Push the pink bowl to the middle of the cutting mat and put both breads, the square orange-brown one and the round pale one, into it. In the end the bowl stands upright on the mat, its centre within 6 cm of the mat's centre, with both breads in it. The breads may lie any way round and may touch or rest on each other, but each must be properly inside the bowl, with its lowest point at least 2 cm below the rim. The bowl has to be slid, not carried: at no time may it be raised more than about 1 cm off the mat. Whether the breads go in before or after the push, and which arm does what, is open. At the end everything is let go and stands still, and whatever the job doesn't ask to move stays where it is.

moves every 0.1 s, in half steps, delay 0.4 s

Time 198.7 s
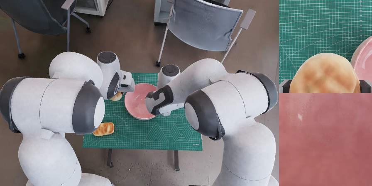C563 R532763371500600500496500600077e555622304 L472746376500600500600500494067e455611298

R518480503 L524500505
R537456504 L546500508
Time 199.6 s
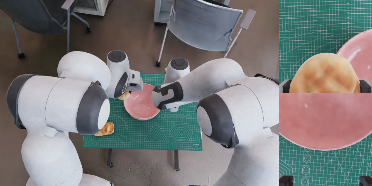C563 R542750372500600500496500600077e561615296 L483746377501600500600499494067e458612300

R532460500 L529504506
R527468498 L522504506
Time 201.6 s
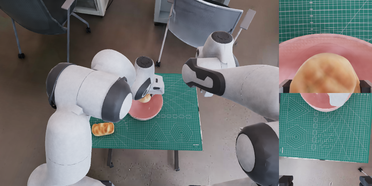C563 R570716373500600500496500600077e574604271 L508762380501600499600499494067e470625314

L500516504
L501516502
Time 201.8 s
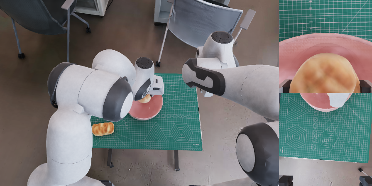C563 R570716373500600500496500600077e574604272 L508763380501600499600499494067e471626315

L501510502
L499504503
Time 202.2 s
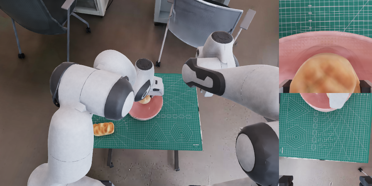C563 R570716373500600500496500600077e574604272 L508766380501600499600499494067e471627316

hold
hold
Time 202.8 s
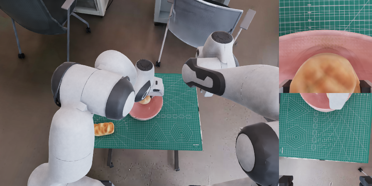C563 R570716373500600500496500600077e574604272 L508767380500600500600500494067e472628316

L500500500500500500511
L500472500500500500508
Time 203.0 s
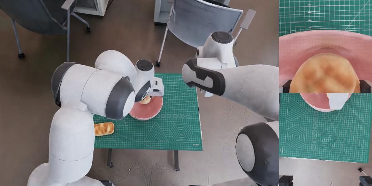C563 R570716373500600500496500600077e574604272 L508767381500600500600500494067e472628316

L500444500
L493412492
L486404485
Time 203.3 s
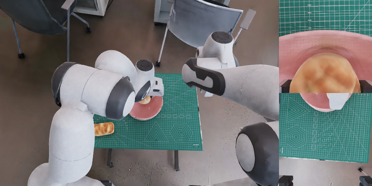C563 R570716373500600500496500600077e574604272 L508767381500600500600500494078e472628316

L469436472497508499500
L456466461497516499500
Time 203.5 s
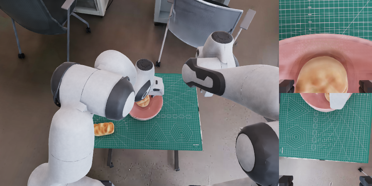C563 R570716373500600500496500600077e574604272 L508762381500600501600500494078e471625313

L449496453499524498500
L449500456502532499500
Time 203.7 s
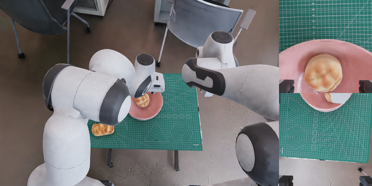C563 R570716373500600500496500600077e574604272 L507751380500600501600500494078e468619308

L448504454500536500500
L448506454500536500500
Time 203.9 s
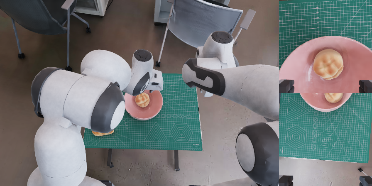C563 R570716373500600500496500600077e574604272 L502748377499600499599501488078e465615303

L447504457499534498500
L449504456499536498500
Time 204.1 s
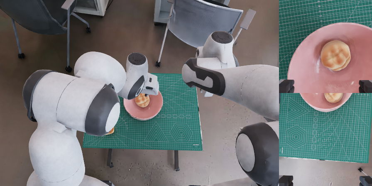C563 R570716373500600500496500600077e574604272 L497748372500600500597500476078e463613300

L449504456499536498500
L449504456502534499500
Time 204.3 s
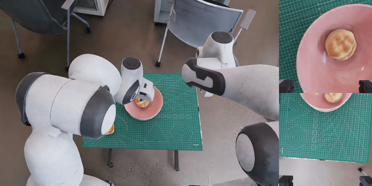C563 R570716373500600500496500600077e574604272 L491749368499600500593501463078e460612298

L448504454502534499500
L448504454500536500500
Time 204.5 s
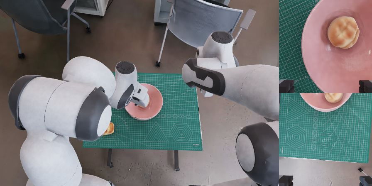C563 R570716373500600500496500600077e574604272 L486749364499600499587500450078e458610296

L447504457500536500500
L448504459502534499500
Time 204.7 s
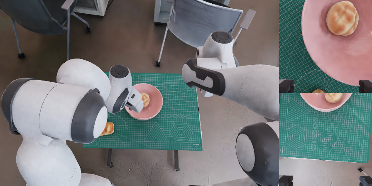C563 R570716373500600500496500600077e574604272 L480750359500600500580500439078e456609294

L450504458501532497500
L456504461499530498500
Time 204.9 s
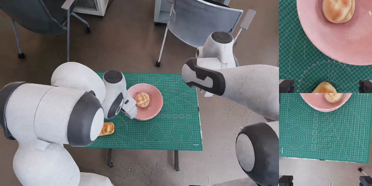C563 R570716373500600500496500600077e574604272 L475751354499600500570500429078e455608291

L468500473500522500500
L476500479500520500500
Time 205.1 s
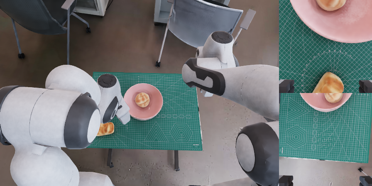C563 R570716373500600500496500600077e574604272 L469751351499600500560501420078e453607289

L479500480500524500500
L478502483500522500500
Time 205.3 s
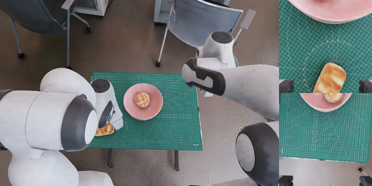C563 R570716373500600500496500600077e574604272 L464752346500600500550500414078e452606288

L488500488500512500500
L492500491500516500500
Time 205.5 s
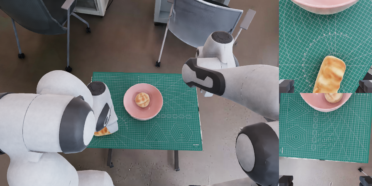C563 R570716373500600500496500600077e574604272 L462752345500600500544500410078e451606286

L489500490500524500500
L486500488500520500500
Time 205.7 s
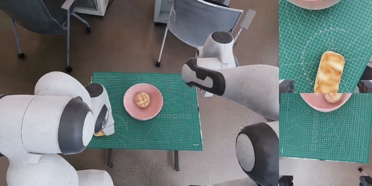C563 R570716373500600500496500600077e574604272 L460752343500600500536500407078e451606286

L487500489500516500500
L489500490500514500500
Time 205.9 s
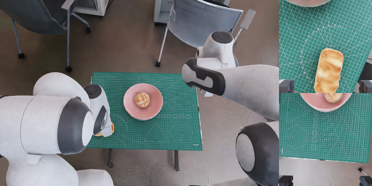C563 R570716373500600500496500600077e574604272 L459752342500600500531500405078e451605285

L488500488500512500500
L492498491
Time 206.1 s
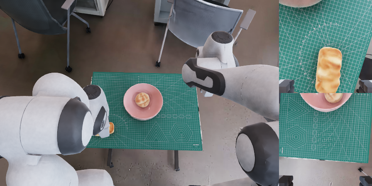C563 R570716373500600500496500600077e574604272 L458752341500600500523500403078e451605285

L498498497
hold
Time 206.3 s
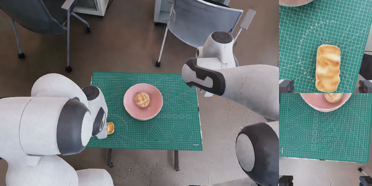C563 R570716373500600500496500600077e574604272 L457752341500600500517500402078e450605285

hold
hold
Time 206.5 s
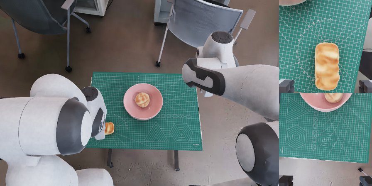C563 R570716373500600500496500600077e574604272 L456753340500600500515500401078e450605284

L499522498
L499544498
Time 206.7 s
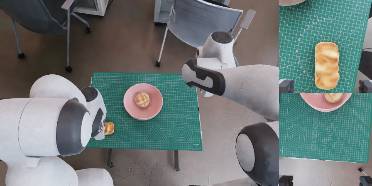C563 R570716373500600500496500600077e574604272 L456752340500600500515500401078e450605285

L498562501
L498562504
L499532503
L499528503
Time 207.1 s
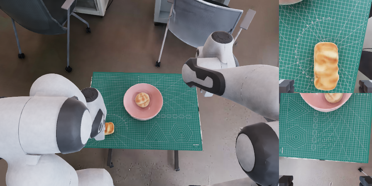C563 R570716373500600500496500600077e574604272 L456756339500600499515500401078e449607290

L497530502
L500538500
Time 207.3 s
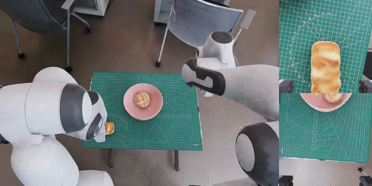C563 R570716373500600500496500600077e574604272 L456763339500600499515499401078e449611299

L503532501
L498518501
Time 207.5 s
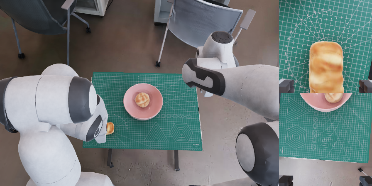C563 R570716373500600500496500600077e574604272 L456765340500600500515500401078e450614304

L497512502
L498514501
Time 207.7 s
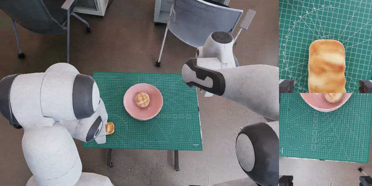C563 R570716373500600500496500600077e574604272 L456770339500600499515499401078e451617308

L498514501
L500514500
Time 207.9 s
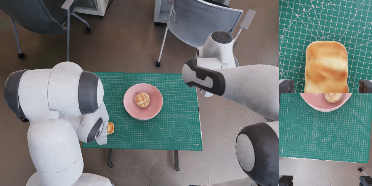C563 R570716373500600500496500600077e574604272 L456772339500600500515500401078e452619311

L500512500
L498512501
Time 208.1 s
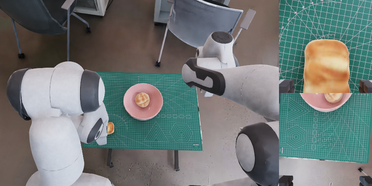C563 R570716373500600500496500600077e574604272 L456773340500600500515500401078e453620312

L498512501
L498508501
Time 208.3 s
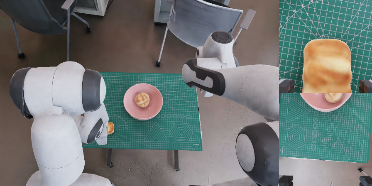C563 R570716373500600500496500600077e574604272 L456775339500600499515499401078e453621314

hold
hold
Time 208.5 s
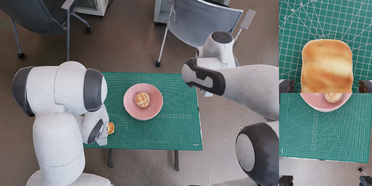C563 R570716373500600500496500600077e574604272 L456776339500600499515499401078e454622315

hold
hold
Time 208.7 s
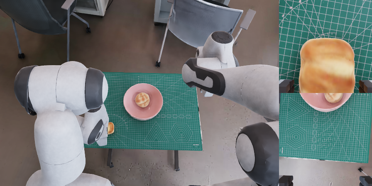C563 R570716373500600500496500600077e574604272 L456777339500600500515500401078e454623316

hold
L500500500500500500495
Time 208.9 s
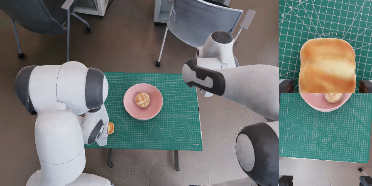C563 R570716373500600500496500600077e574604272 L456777340500600500515500401078e454623316

L500498500500500500495
L500498500500500500491
L500498500500500500491
L499500498500500500491
L500500500500500500491
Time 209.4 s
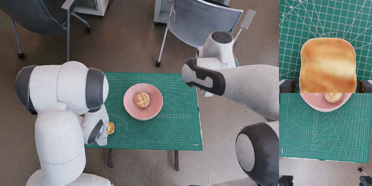C563 R570716373500600500496500600077e574604272 L456777340500600500515500401070e454623316

L500498500500500500491
L500498500500500500491
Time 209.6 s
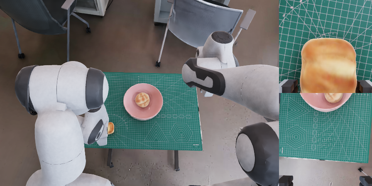C563 R570716373500600500496500600077e574604272 L456776340500600500515500401057e454623316

L500472500500500500491
L500448500500500500495
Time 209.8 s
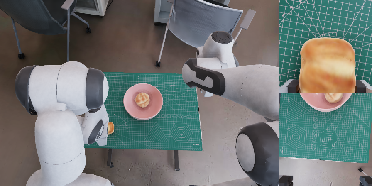C563 R570716373500600500496500600077e574604272 L456776339500600500515500401053e454623316

L504414502500500500495
L505404501500500500495
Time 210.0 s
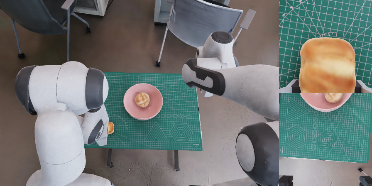C563 R570716373500600500496500600077e574604272 L456776340500600500515500401049e454623315

L522408510500500500506
L536418518
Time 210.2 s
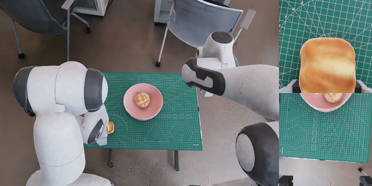C563 R570716373500600500496500600077e574604272 L456771340500600500515500401049e452618310

L544438520
L539450519
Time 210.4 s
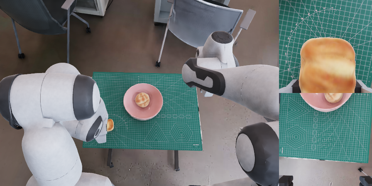C563 R570716373500600500496500600077e574604272 L456761340500600501515501401049e450611298

L516476511
L502496503
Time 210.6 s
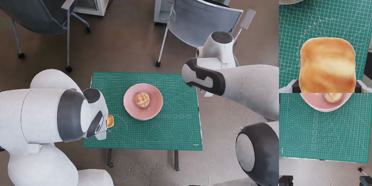C563 R570716373500600500496500600077e574604272 L459752342499600501515501401049e450606286

L497504499
hold
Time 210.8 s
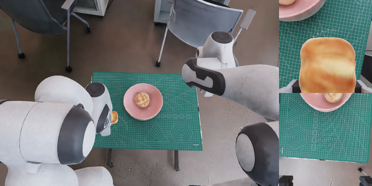C563 R570716373500600500496500600077e574604272 L464747344500600501515501401049e453604280

hold
hold
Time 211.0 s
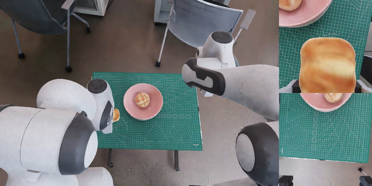C563 R570716373500600500496500600077e574604272 L464746344500600500515500401049e454604278

L523500512
L544500520
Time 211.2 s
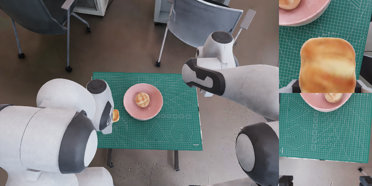C563 R570716373500600500496500600077e574604272 L464746344500600500515500401049e454604278

L562502526
L559502525
L557500526
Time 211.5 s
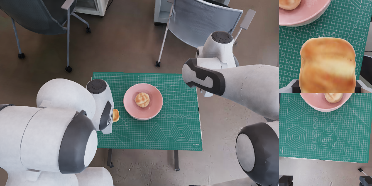C563 R570716373500600500496500600077e574604272 L465746345500600501515501401049e454604279

L559500525
L559500525
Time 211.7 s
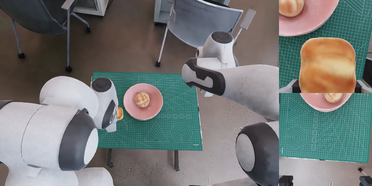C563 R570716373500600500496500600077e574604272 L472746348500600501515501401049e454604281

L559500525
L559500525
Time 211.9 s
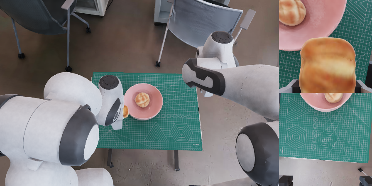C563 R570716373500600500496500600077e574604272 L478746351500600501515501401049e455605284

L559500525
L557502526
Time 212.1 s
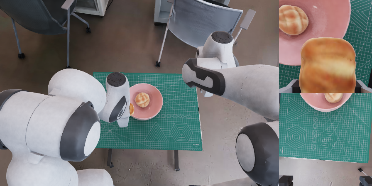C563 R570716373500600500496500600077e574604272 L484746353500600501515501401049e455606287

L557504526
L552518525
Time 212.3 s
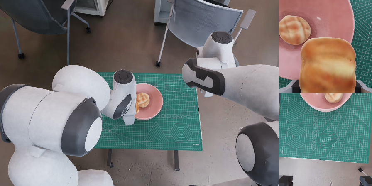C563 R570716373500600500496500600077e574604272 L491746356500600501515501401049e456608290

L548530523
L530546515
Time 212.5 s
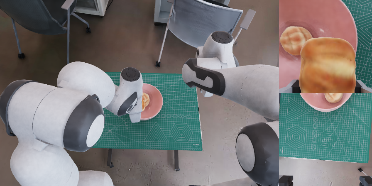C563 R570716373500600500496500600077e574604272 L497746358500600501515501401049e457609294

L515546510
L503538505
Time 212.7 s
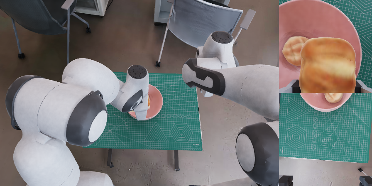C563 R570716373500600500496500600077e574604272 L503747361500600501515501401049e458611298

L501528506
L502524503
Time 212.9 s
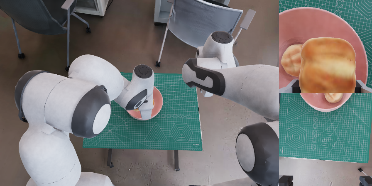C563 R570716373500600500496500600077e574604272 L507752362500600500515500401049e460614303

L501520502
L501518502
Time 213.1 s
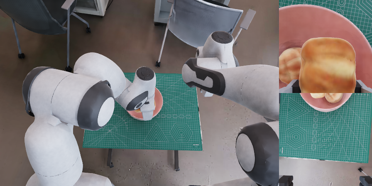C563 R570716373500600500496500600077e574604272 L507756363500600500515500401049e461617307

L499514503
L501512502
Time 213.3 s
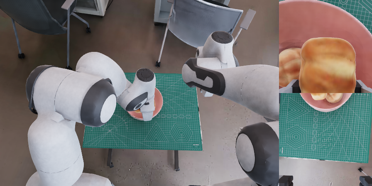C563 R570716373500600500496500600077e574604272 L508759363500600500515500401049e462619309

L501512502
L499512503
